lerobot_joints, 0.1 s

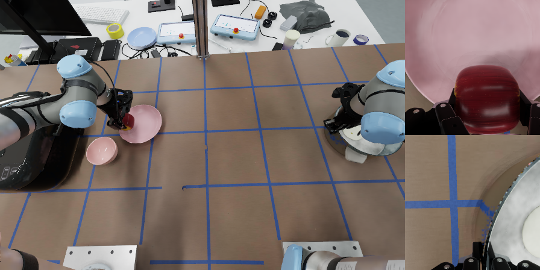R joints 63 -76 118 -137 -96 -27, 504 -518 61, -1 -15 -99, 0 -99 15, 10. L joints -80 -113 -105 -51 90 102, 595 346 57, 0 0 -100, -100 4 0, 62. Camera 224 -14 694, 41 3 -91, -3 -100 -5
{"right_j1.pos": 63.1, "right_j2.pos": -75.6, "right_j3.pos": 117.7, "right_j4.pos": -136.6, "right_j5.pos": -96.2, "right_j6.pos": -27.4, "right_grip.pos": 12, "left_j1.pos": -79.6, "left_j2.pos": -113.1, "left_j3.pos": -104.6, "left_j4.pos": -51.5, "left_j5.pos": 90.0, "left_j6.pos": 101.9, "left_grip.pos": 70}

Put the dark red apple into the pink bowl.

{"right_j1.pos": 63.3, "right_j2.pos": -76.6, "right_j3.pos": 117.3, "right_j4.pos": -135.1, "right_j5.pos": -96.2, "right_j6.pos": -27.5, "right_grip.pos": 29, "left_j1.pos": -78.9, "left_j2.pos": -109.1, "left_j3.pos": -104.3, "left_j4.pos": -55.7, "left_j5.pos": 90.0, "left_j6.pos": 102.6, "left_grip.pos": 24}
